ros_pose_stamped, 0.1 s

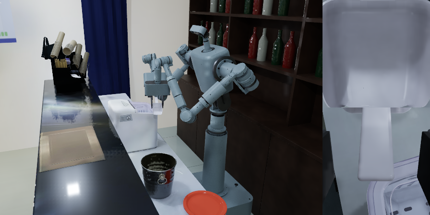R 388 -18 367, 17 61 -78, 97 -26 1, 48. L 410 61 342, -8 -28 -96, -97 26 0, 61. Camera 972 1676 953, -32 -88 -34, -94 34 0
right_pose: {position: {x: 0.3884, y: -0.0181, z: 0.3668}, orientation: {x: -0.746, y: -0.576, z: -0.266, w: 0.200}}
right_gripper: {position: 0.0484}
left_pose: {position: {x: 0.4096, y: 0.0612, z: 0.3422}, orientation: {x: 0.604, y: -0.784, z: 0.088, w: 0.116}}
left_gripper: {position: 0.0609}

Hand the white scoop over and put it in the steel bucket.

right_pose: {position: {x: 0.3842, y: -0.0431, z: 0.3834}, orientation: {x: -0.746, y: -0.575, z: -0.270, w: 0.200}}
right_gripper: {position: 0.0485}
left_pose: {position: {x: 0.4210, y: 0.1015, z: 0.3401}, orientation: {x: 0.606, y: -0.782, z: 0.088, w: 0.115}}
left_gripper: {position: 0.0537}
